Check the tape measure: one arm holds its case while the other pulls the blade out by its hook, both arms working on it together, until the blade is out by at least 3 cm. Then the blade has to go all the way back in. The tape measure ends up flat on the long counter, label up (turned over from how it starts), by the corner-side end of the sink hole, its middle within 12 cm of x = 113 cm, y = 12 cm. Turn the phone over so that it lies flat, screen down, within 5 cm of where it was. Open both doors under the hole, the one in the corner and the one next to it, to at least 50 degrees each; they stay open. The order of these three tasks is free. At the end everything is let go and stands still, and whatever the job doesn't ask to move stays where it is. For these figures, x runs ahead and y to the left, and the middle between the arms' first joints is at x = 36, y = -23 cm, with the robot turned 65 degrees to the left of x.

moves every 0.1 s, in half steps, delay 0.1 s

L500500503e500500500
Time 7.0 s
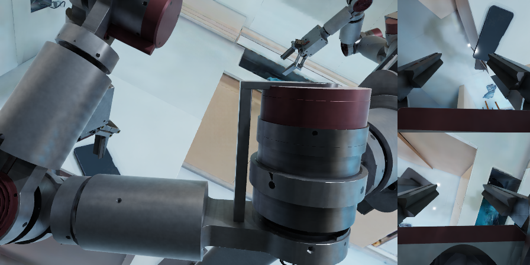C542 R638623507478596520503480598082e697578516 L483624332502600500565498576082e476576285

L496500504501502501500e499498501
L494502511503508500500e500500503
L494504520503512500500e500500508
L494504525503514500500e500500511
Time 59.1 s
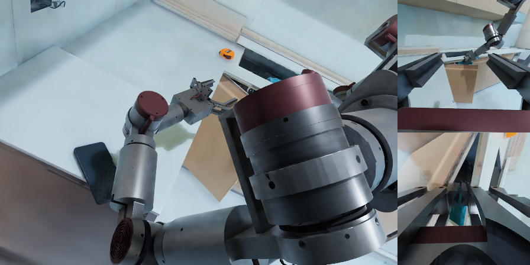C542 R640669513505564577503423564002e697619456 L566616426566502575575498434081e515613297

R516514516475528506500
R514516517477530506500
R513520513484520501500
R507524510492512503500
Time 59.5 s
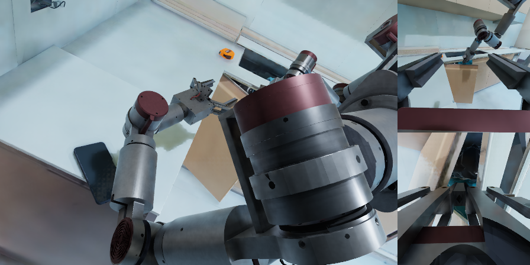C542 R644672516516576562519436574000e691619459 L566616426566502575575498434081e515613297

R507522507494508503500
R499514496494506500500
R489508483494506500500
R480506477494506503500
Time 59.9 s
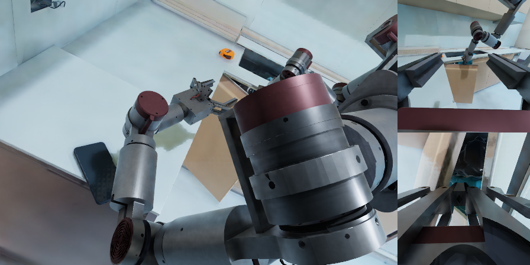C542 R644676516519579558523439576000e689619460 L566616426566502575575498434081e515613297

R487504484
R486502483497502500500
R483500480497504500500
R480500477496504501500
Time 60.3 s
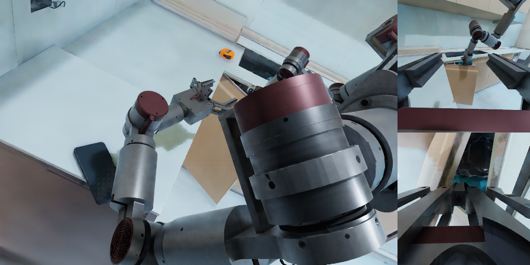C542 R641677512520581555526442577000e685619458 L566616426566502575575498434081e515613297

R480500477494504503500
R486500486
R486500486497504500500
R483500483496504501500
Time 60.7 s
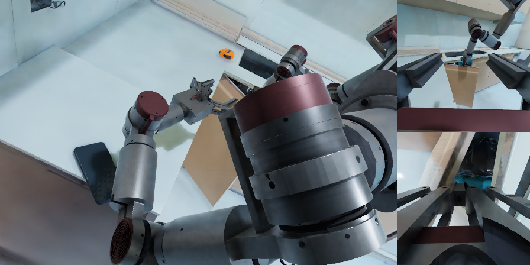C542 R638677509521583552529444578000e680619457 L566616426566502575575498434081e515613297

R477500480496504501500
R479500479496506501500
R484500484
R484500487497502503500
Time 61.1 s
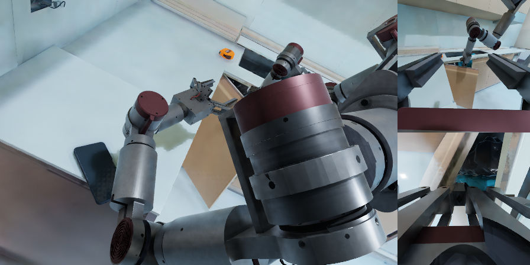C542 R634677505522584549532446578000e675619456 L566616426566502575575498434081e515613297

R482500484497504503500
R476500482496504501500
R475500480496504501500
R484500487
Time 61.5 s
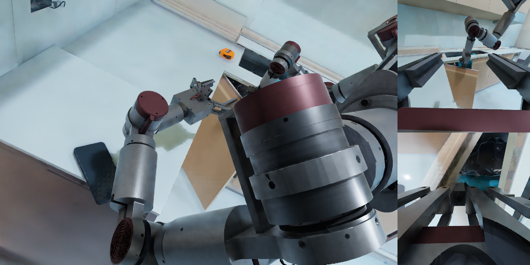C542 R630677501522586546535449578000e671618454 L566616426566502575575498434081e515613297

R484500490496502501500
R479500487496504501500
R473500484496506501500
R475500483496504501500
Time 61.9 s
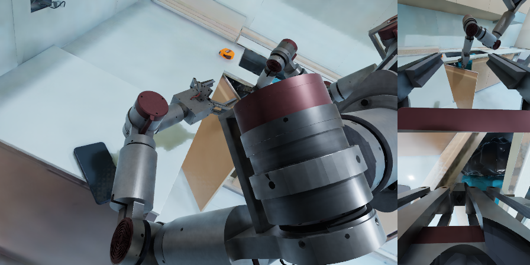C542 R626677499522587544538451579000e667617454 L566616426566502575575498434081e515613297

R483498489
R483500491497502503500
R479500490497504503500
R473500487496506501500
